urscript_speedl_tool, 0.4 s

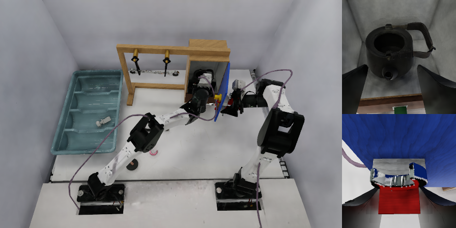R 257 758 515, -91 36 20, 21 0 98, 46. L 168 793 687, 13 0 99, 99 -2 -13, 81. Camera 942, 1 85 53, 100 -1 0

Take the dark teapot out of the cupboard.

speedl(in_tool([0.000, 0.000, 0.000, 0.00, 0.00, 0.00]), a=5) # right
rq_move(253) # right
speedl(in_tool([0.000, -0.001, 0.022, 0.00, 0.00, 0.00]), a=5) # left
rq_move(29) # left
